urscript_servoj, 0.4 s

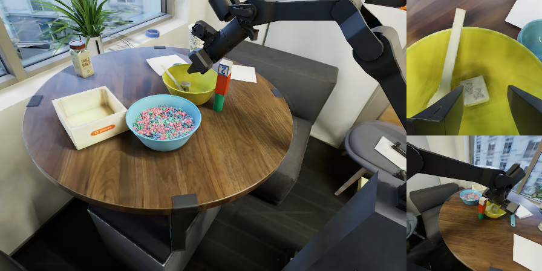R joints -8 142 128 -38 -17 -12, 623 -43 82, 62 19 -76, 19 -98 -9, 36. Camera 269 497 405, 35 -65 -67, -83 -55 10
servoj([-0.1481, 2.4825, 2.2270, -0.6593, -0.2886, -0.2071])
rq_move(149)

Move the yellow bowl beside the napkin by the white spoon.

servoj([-0.1522, 2.4380, 2.2864, -0.7400, -0.2044, 0.0366])
rq_move(161)
